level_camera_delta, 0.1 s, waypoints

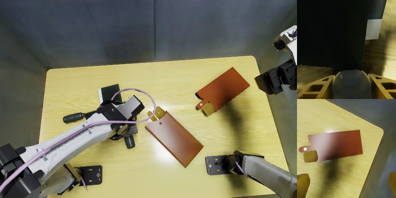R 354 398 202, -3 89 46, 86 -21 47, 93. L -92 679 61, 5 100 -6, 95 -3 31, 37. Camera 697, 0 96 28, 100 0 0

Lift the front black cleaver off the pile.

R500500500500500499501 L500445498497498500463
